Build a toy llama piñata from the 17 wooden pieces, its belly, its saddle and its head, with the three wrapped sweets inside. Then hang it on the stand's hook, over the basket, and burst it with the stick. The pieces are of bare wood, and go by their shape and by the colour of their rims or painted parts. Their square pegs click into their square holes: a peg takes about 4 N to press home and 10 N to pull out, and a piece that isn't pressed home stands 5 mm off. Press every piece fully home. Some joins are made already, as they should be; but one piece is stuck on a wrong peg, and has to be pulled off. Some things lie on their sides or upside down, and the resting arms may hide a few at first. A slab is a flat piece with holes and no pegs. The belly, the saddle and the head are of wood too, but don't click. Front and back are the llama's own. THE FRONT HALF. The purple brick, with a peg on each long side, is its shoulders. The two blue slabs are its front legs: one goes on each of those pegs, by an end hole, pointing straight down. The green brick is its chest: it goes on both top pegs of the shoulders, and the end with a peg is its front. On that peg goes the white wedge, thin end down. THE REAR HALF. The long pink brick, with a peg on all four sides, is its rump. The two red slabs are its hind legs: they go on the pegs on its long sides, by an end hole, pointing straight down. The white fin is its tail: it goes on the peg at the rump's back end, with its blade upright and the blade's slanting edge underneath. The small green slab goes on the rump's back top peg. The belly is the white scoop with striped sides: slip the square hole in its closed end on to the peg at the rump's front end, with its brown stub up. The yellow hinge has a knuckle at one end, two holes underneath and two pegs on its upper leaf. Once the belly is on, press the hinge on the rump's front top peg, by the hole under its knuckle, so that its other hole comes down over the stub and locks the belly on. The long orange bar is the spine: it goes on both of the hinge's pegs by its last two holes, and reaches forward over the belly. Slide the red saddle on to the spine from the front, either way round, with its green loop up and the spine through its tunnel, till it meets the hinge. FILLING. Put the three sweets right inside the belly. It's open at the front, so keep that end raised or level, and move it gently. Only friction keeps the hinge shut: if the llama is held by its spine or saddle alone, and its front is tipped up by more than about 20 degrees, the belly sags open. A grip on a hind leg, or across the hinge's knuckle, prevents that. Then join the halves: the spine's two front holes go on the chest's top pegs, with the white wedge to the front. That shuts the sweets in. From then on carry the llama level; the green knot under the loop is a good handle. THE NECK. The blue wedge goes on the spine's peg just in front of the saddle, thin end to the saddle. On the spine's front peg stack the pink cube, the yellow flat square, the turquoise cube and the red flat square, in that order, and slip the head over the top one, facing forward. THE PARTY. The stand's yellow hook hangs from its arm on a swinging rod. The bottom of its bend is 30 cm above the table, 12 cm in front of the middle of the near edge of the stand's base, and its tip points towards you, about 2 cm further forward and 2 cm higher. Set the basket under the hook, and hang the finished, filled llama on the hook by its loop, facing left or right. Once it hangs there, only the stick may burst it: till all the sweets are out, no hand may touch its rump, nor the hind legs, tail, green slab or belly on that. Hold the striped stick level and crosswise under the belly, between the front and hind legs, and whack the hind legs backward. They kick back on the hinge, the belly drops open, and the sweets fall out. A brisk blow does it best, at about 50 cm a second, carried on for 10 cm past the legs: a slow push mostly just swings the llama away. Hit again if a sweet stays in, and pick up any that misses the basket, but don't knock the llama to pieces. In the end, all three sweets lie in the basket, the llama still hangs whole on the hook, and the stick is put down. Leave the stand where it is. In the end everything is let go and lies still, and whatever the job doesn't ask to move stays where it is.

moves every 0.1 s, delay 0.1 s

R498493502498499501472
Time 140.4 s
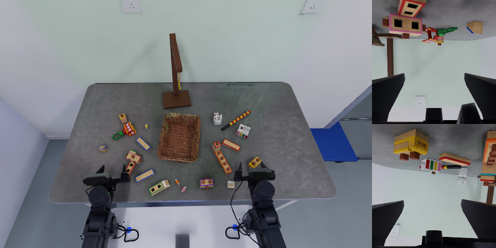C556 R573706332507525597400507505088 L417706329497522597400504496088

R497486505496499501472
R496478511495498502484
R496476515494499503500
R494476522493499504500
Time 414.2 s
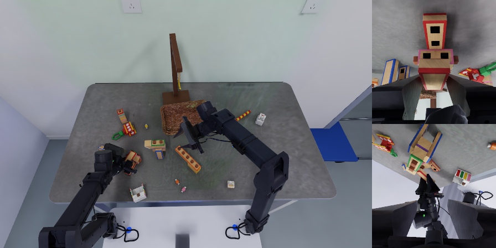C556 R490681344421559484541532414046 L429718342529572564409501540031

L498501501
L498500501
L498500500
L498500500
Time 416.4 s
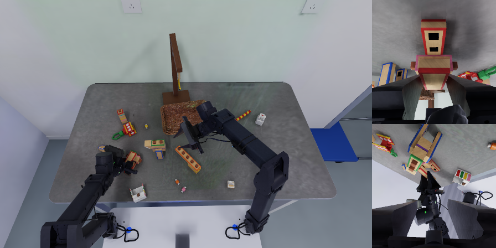C556 R490681344421559484541532414046 L429721342528570565408501539031

hold
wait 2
L499507496498500500490
L499513493496500500490
L499516491495500500490
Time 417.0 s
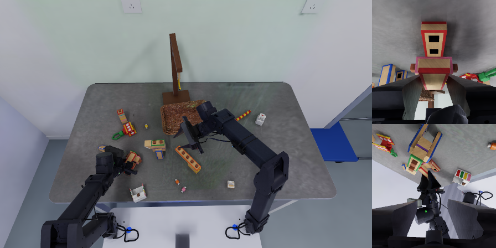C556 R490681344421559484541532414046 L429722342528570565408502539031

L498520487493500500490
L498518487492500501490
L499515489493500501490
L499516489493500501490
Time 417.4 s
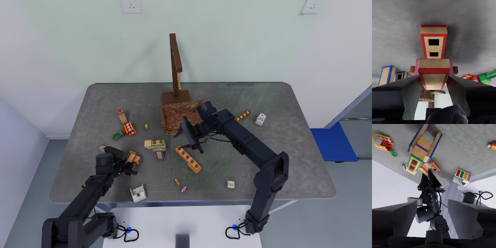C556 R490681344421559484541532414046 L429723342529570565408502539031

L499516488493499501490
L498516488493499501490
L499506494497500500490
L500497501501500500490
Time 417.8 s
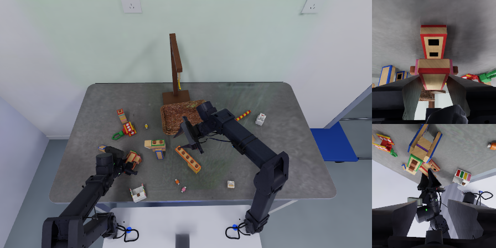C556 R490681344421559484541532414046 L429723343529570566408502539031

hold
hold
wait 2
R511504500499504497479
R522509499499507494479
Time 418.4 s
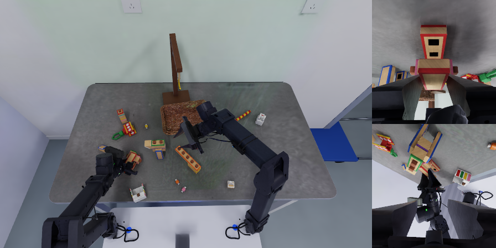C556 R490681343421559484541532414041 L429723343529570566408502539031

R532513499498510491488
R536515499497512489500
R532514498497510490500
R531515496497510490500
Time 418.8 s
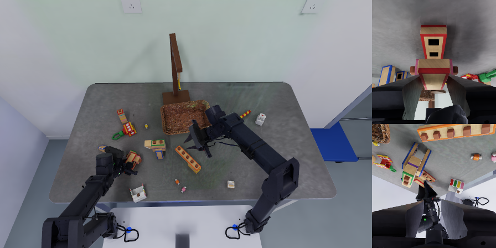C556 R501685342426566491534526409025 L429723342529570566408502539031

R533516494497511490500
R534515494497511490500
R534515493497510490500
R534517491496510489500
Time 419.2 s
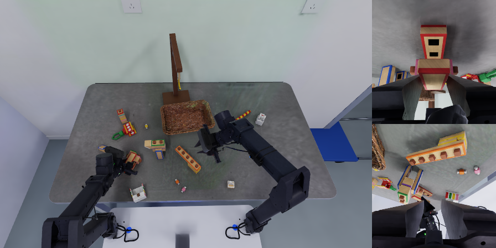C556 R512690339433574497525519405025 L429723342529570566408502539031

R533517490496510490500
R533517488496510490500
R534517486497510490500
R533517486497510490500
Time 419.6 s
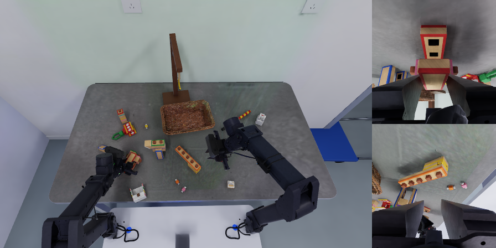C556 R524696335442581501516512402025 L429723342529570565408502539031

R532517485496510490500
R532517483496510489500
R529516483496510490500
R520510489497507493500
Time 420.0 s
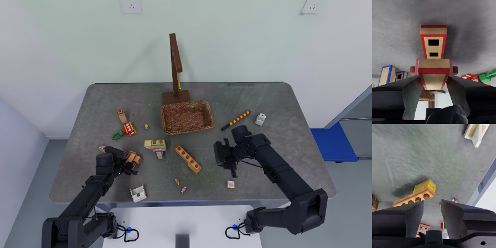C556 R537703328454589504504506400025 L429723342529570565408502539031

R516509492498505494500
R515509492499505495500
R515509492499505495500
R513507493499504496500
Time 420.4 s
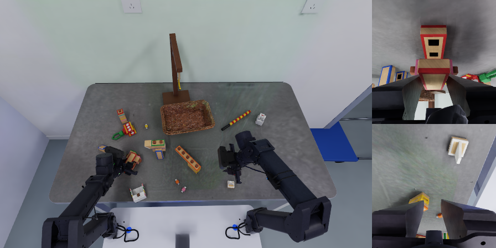C556 R541706325458591504499504400025 L429723342529570565408502539031

R511505494499504496500
R509504496499503496500
R508504496499503497500
R508504496499503497500
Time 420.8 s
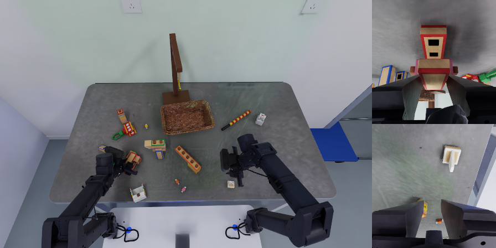C556 R544708323461592505496503400025 L429723342529570565408502539031

R509504496499503497500
R508504496499502497500
R506503498
R504501499
